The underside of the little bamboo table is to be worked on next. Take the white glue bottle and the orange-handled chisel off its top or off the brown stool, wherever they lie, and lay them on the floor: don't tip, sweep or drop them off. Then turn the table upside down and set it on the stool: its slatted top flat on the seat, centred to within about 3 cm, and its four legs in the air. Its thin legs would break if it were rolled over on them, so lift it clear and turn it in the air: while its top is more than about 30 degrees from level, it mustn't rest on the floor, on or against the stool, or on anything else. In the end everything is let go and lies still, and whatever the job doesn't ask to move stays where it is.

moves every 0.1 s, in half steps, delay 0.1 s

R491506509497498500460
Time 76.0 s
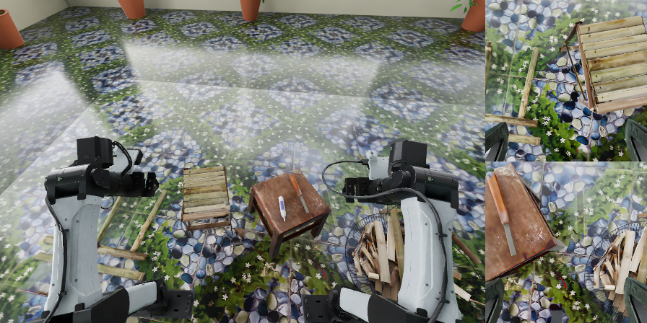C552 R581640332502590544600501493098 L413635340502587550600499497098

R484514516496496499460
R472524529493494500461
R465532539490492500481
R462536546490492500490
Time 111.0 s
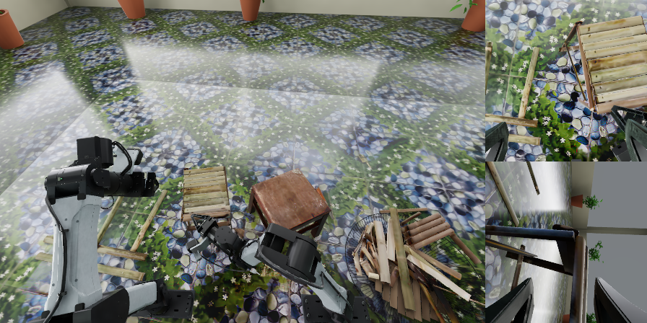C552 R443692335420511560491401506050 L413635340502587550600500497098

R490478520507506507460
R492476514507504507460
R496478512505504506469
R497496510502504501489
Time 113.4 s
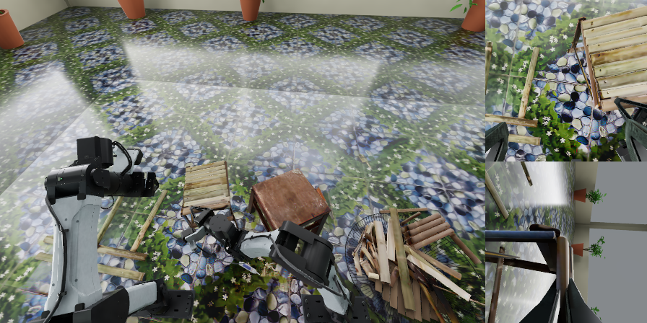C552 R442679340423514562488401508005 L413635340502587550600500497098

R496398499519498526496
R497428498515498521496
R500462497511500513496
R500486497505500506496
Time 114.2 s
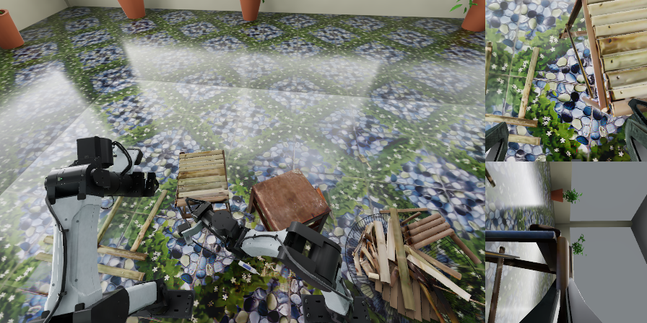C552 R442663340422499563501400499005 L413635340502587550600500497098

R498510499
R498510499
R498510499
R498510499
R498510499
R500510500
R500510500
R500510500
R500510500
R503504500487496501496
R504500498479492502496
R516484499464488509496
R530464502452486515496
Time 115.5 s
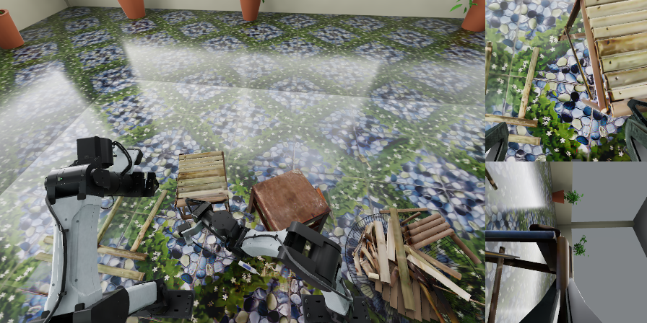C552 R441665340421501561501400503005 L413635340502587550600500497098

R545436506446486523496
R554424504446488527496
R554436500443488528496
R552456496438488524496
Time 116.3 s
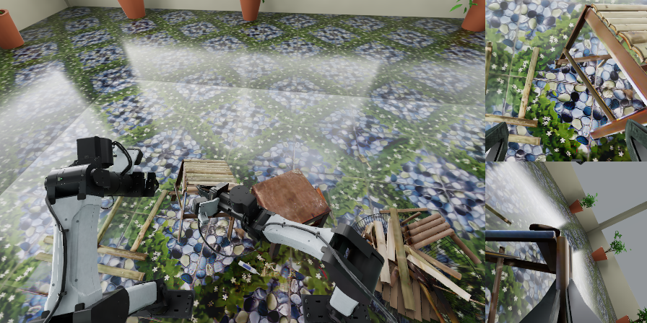C552 R454648344415508552521415548005 L413635340502587550600500497098

R546460494435488522496
R543450494435488525496
R541442495435488525496
R541434495437488526496
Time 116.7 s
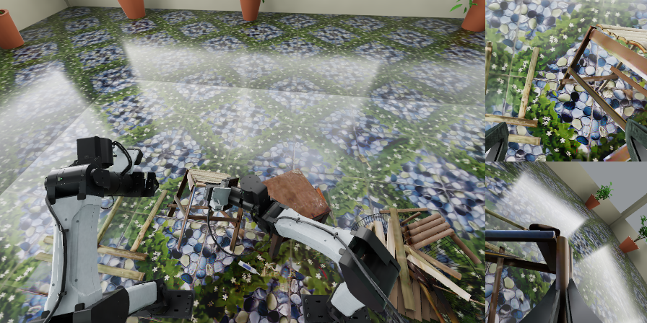C552 R462646346412515546525433570005 L413635340502587550600500497098

R541432490437488526496
R545434488435488525496
R548442485432488523496
R549450483430486521496
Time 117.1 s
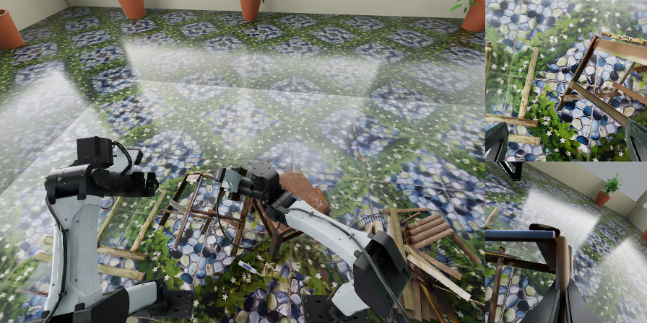C552 R468638348409516540529455585005 L413635340502587550600500497098

R550462479430486519496
R552468476427484516496
R553476471425484515496
R555480468425482515496
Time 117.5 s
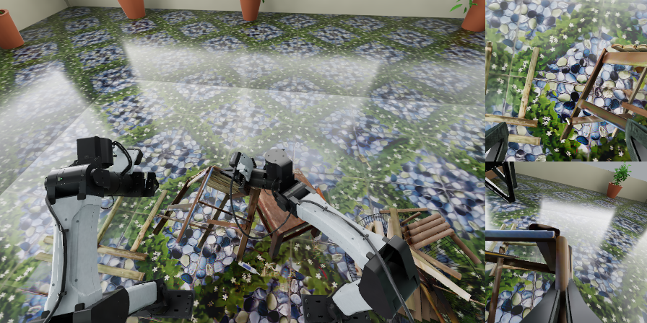C552 R476633349407517533529480594005 L413635340502587550600500497098

R556484464425484515496
R557488462423482514496
R557492462421484514496
R557494462418484515496
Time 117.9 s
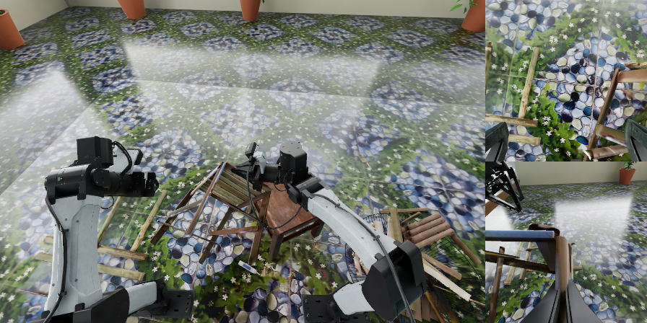C552 R485631350405517525526505596005 L413635340502587550600500497098

R560498462418484515496
R560500462417484516496
R561506463414486517496
R562514466411488517496
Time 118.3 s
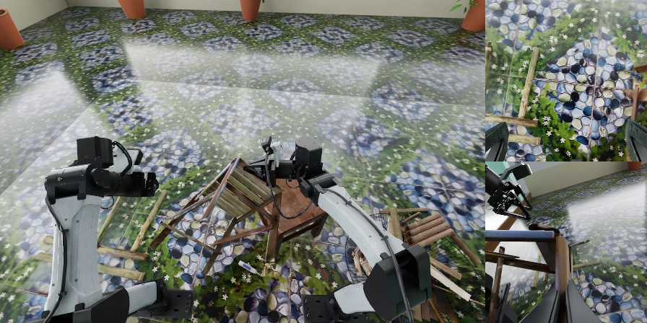C552 R495628350403514519522528593005 L413635340502587550600500497098

R564526470409490516496
R565534475408490518496
R566538481408494518496
R565540485410496519496
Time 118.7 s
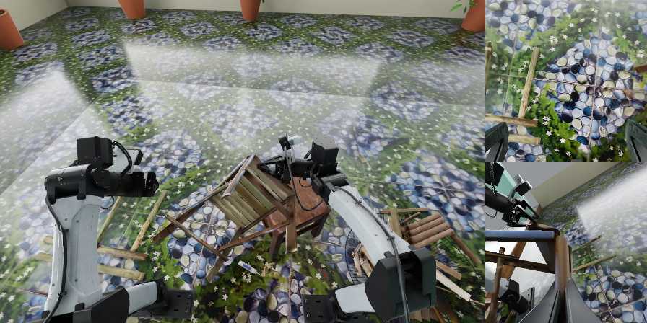C552 R504628351402510517520548586005 L413635340502587550600500497098

R564542487413498519496
R563544491416500518496
R562548493416500518496
R561550497417502519496
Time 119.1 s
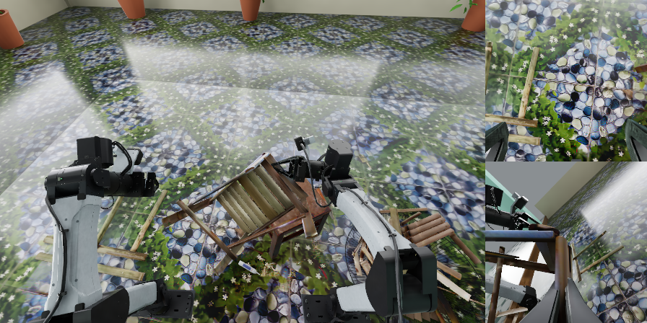C552 R517631354402505520518568571005 L413635340502587550600500497098

R559558500417504519496
R557564506417506519496
R558568512417506519496
R559576518416508521496
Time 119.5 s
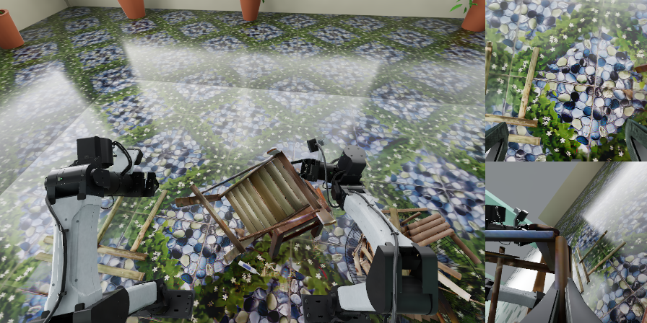C552 R527634355403501524516578561005 L413635340502587550600500497098

R560582523416512521496
R560584526415512522496
R559582528418514522496
R561582529418516525496
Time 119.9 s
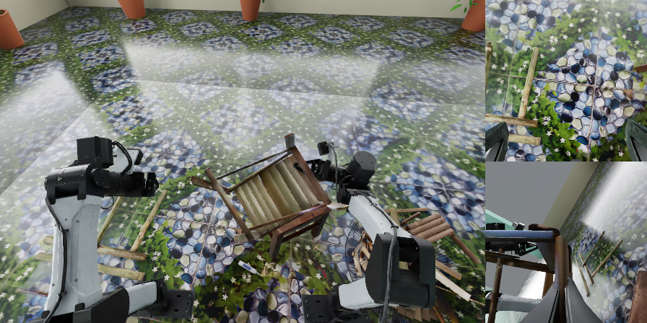C552 R536638359405500531516586549005 L413635340502587550600500497098

R561586529420516526496
R561588529421516527496
R559590528425516529496
R557590526426518531496
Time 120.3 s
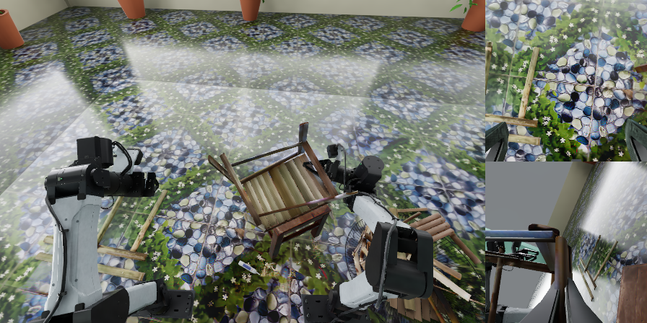C552 R546644363408499539515592537005 L413635340502587550600500497098

R556594525429518530496
R556594525432518530496
R552600523436518530496
R546602521436516530496
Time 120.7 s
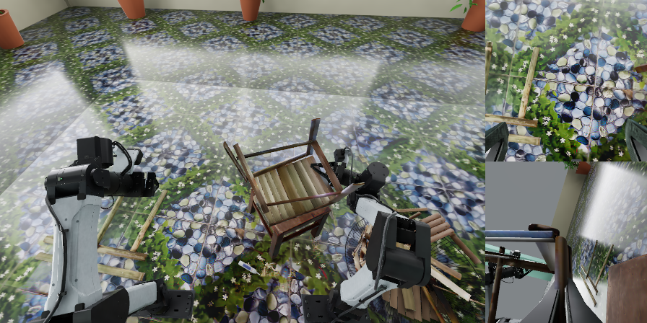C552 R554650366411499545513595528005 L413635340502587550600500497098

R534594517439512530496
R525584513443510528496
R519580508446510527496
R515582506446510527496
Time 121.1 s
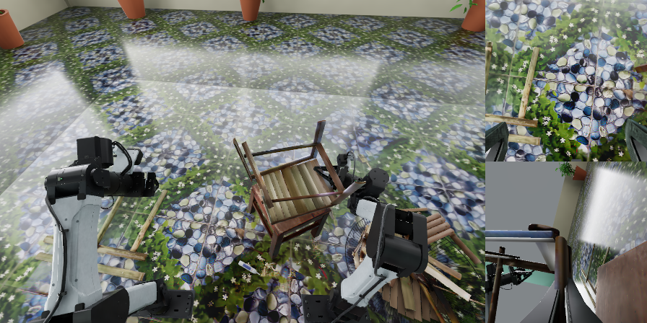C552 R559657368413498549512596524005 L413635340502587550600500497098

R516582509444510526496
R516574509444510526496
R514570508444510526496
R514574508444508526496
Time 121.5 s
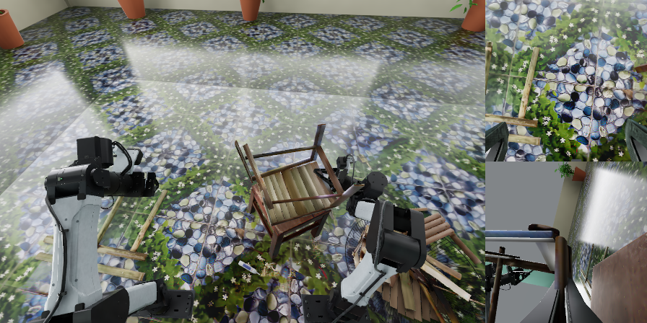C552 R559660368413498549511597523005 L413635340502587550600500497098

R513580507441508527496
R513582507440508528496
R511574505443508528496
R509568504444508526496
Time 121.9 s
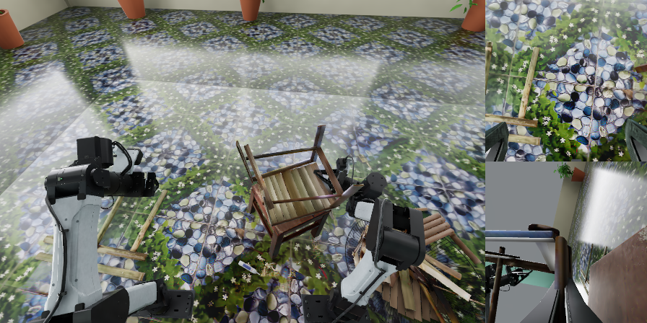C552 R560663368413498550511597522005 L413635340502587550600500497098

R509562504444508526496
R509558504444508526496
R509558504444508526496
R509558504444508526496
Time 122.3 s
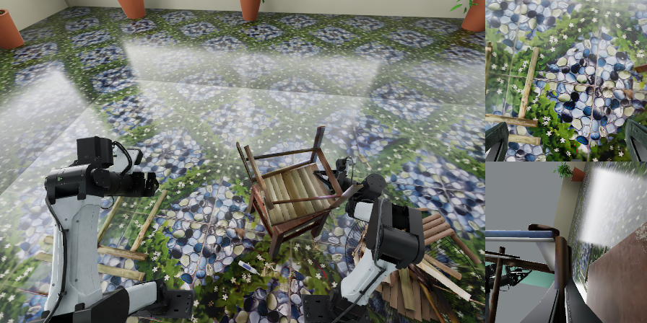C552 R560664368413498550510597522005 L413635340502587550600500497098

R508556506447506526496
R506546505455506522496
R503534502464502516496
R500520500475500511496
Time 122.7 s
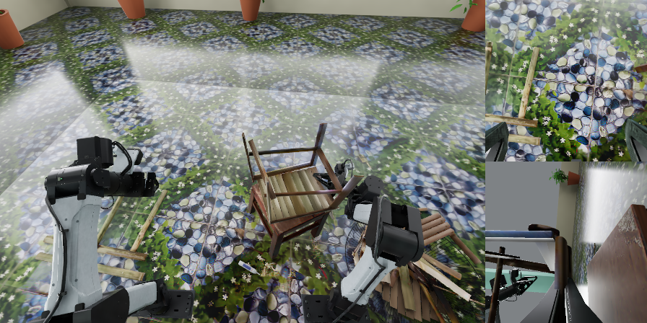C552 R561669369415499553505600509005 L413635340502587550600500497098

R498510499484498508496
R497502498492498504496
R498500496
R498500496
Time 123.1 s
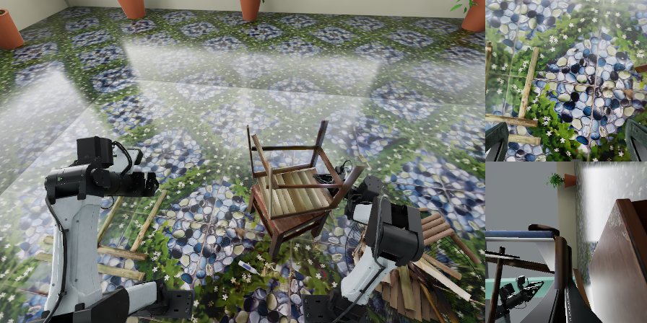C552 R561671369416501554499600497005 L413635340502587550600500497098

R498498496
R497496498
R497496498
R498496499
R498496499
R498496499
R498496499
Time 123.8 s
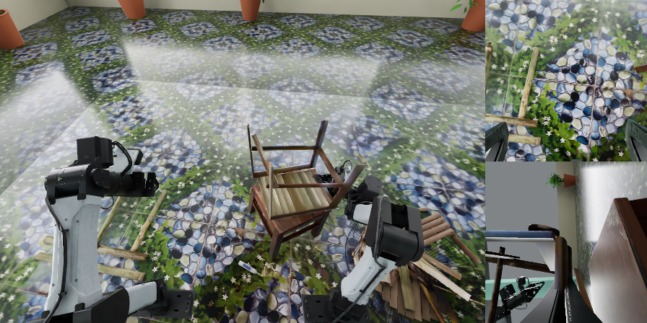C552 R561671369416501554499600496005 L413635340502587550600500497098

R498496499
hold
R498496499
hold
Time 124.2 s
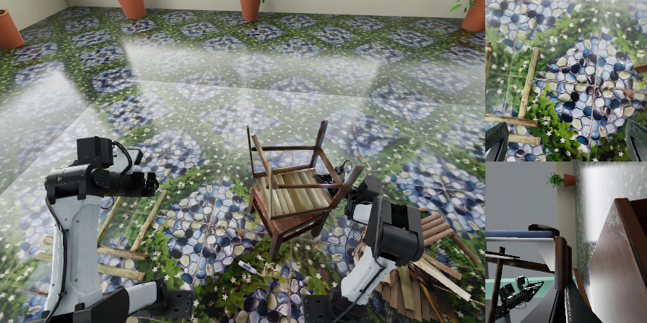C552 R561671369416501554499600497005 L413635340502587550600500497098

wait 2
R501510498501498498496
R504522498501498496496
R502538497502496494496
R502554497499496494496
R502558497496496495496
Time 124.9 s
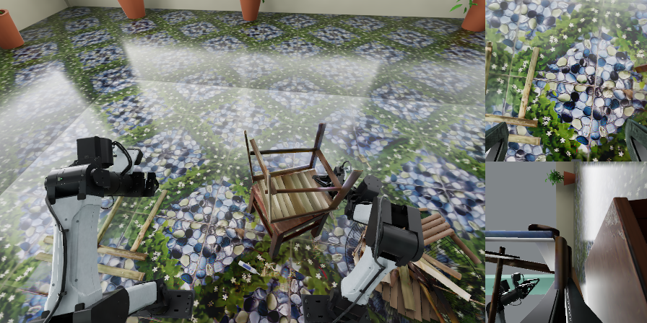C552 R561673368415502552503600501005 L413635340502587550600500497098

R502562497494498495496
R502552497494498498496
R502544497494498498496
R503542500493500500496
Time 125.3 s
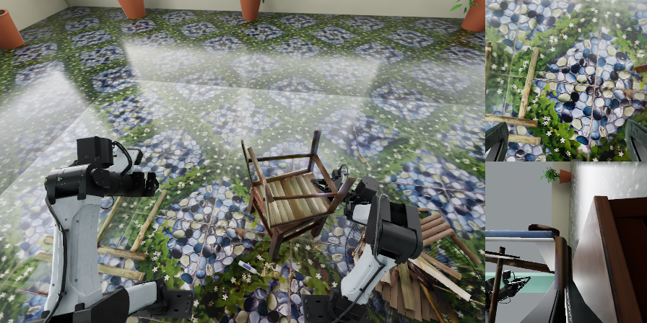C552 R561679368415504552506600502005 L413635340502587550600500497098

R504540501493502500496
R505534504494502498528
R505530504494504498528
R504520501496502492520
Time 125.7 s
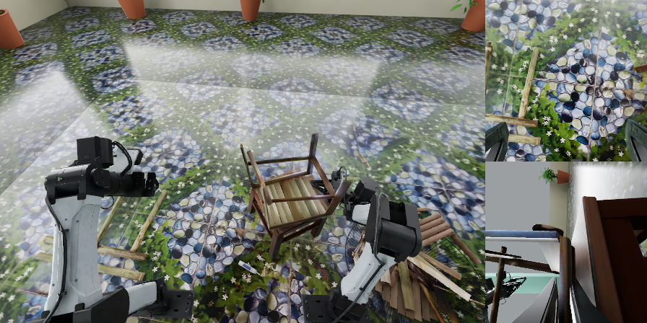C552 R561681368415506553508600503021 L413635340502587550600500497098

R498520496495502486500
R495516494498500479500
R493514493500500473500
R492514494503498468500
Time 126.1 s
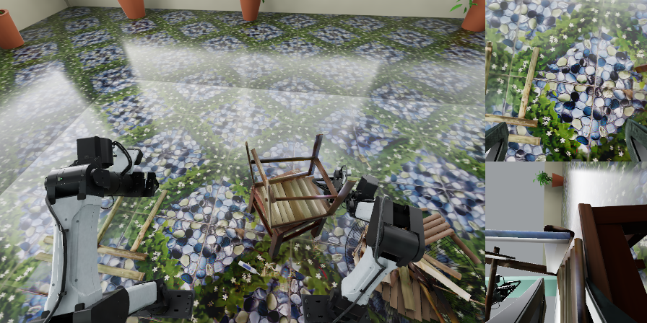C552 R563681369417511554514599501032 L413635340502587550600500497098

R492516494506498465500
R495516494507498463500
R495514494508498461500
R499514494506496460500
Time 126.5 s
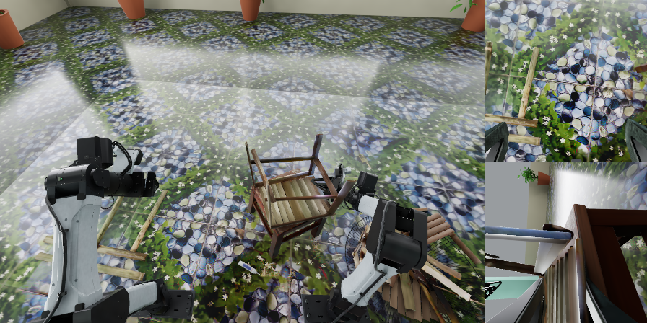C552 R562682369419522554528596504032 L413635340502587550600500497098

R504516495505496462500
R514514498506496465500
R522510496506496467500
R536508499505496476500
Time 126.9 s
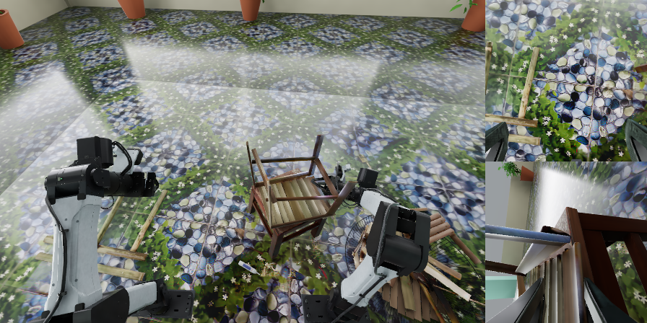C552 R563682369422532555542591506032 L413635340502587550600500497098

R546508498500496483500
R560504502498498489500
R565504502496496495500
R553492499490496503500
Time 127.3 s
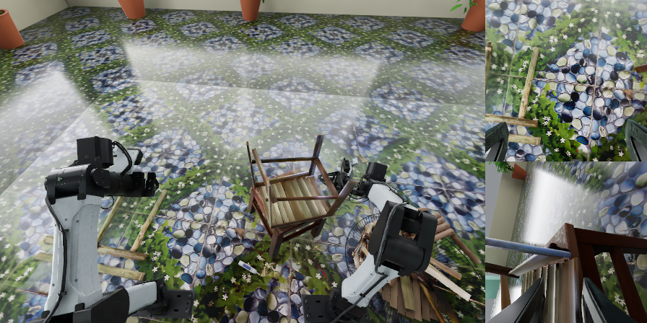C552 R572678372427537557552585512032 L413635340502587550600500497098

R540478492486494512500
R521460485486492517500
R509452484487492518500
R495478479486492517500
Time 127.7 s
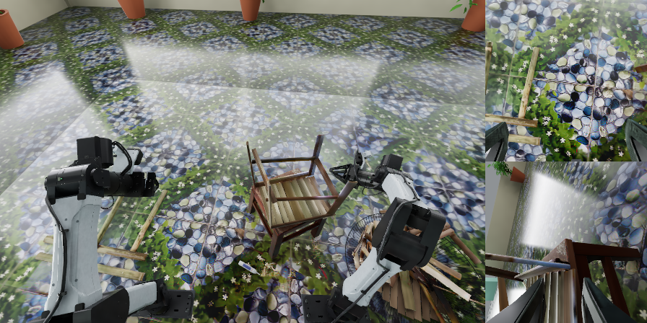C552 R581670375427537558553584512032 L413635340502587550600500497098

R490504480487494515500
R488524482485494514500
R492526487489496512500
R494526488490496510500
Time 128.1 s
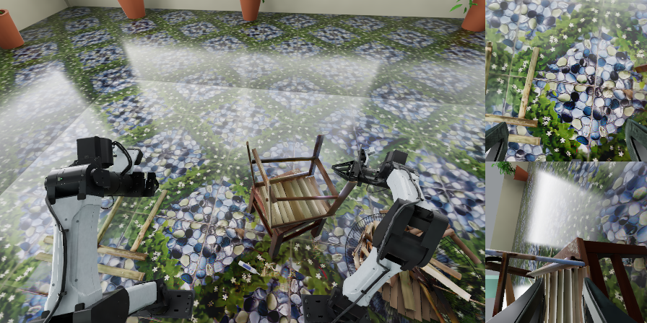C552 R580665374426537556550586511032 L413635340502587550600500497098

R496524492493496510500
R496522492494498508500
R499512494496498505500
R498504496
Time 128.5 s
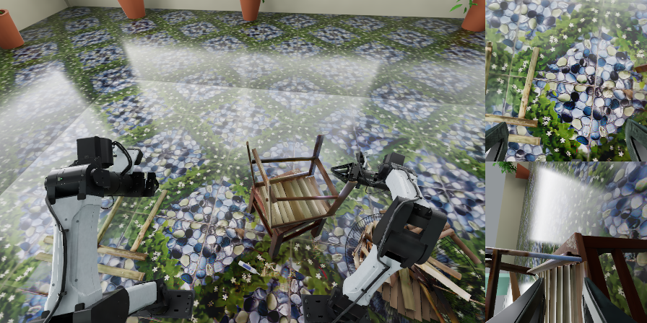C552 R580668373424536554547588509032 L413635340502587550600500497098

R498502496
hold
hold
hold
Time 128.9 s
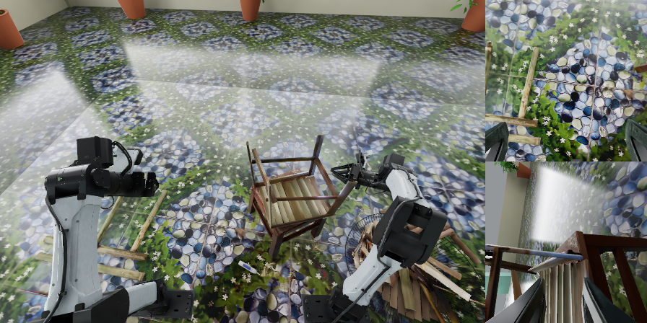C552 R580668372423535553547588509032 L413635340502587550600500497098

hold
hold
hold
hold
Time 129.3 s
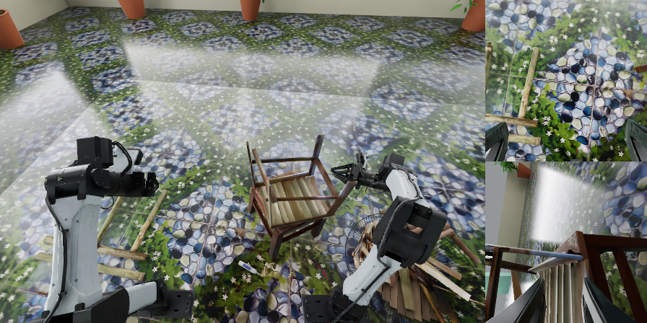C552 R580668372423535553547588509032 L413635340502587550600500497098

hold
hold
hold
hold
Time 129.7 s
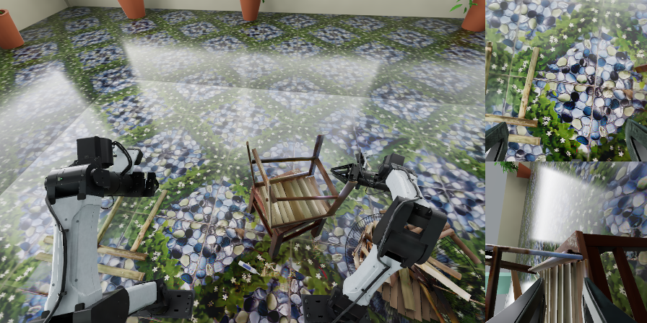C552 R579668372423535553547588509032 L413635340502587550600500497098

hold
hold
hold
hold
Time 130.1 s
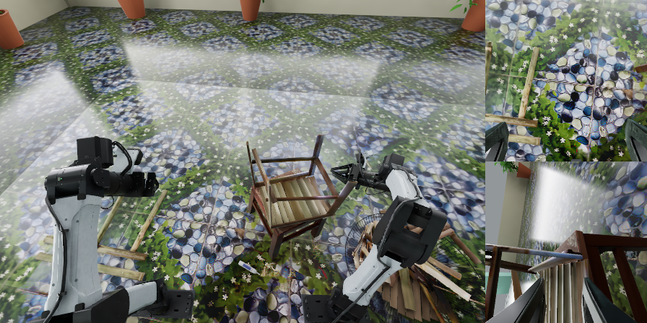C552 R579668372423535553547588509032 L413635340502587550600500497098

done
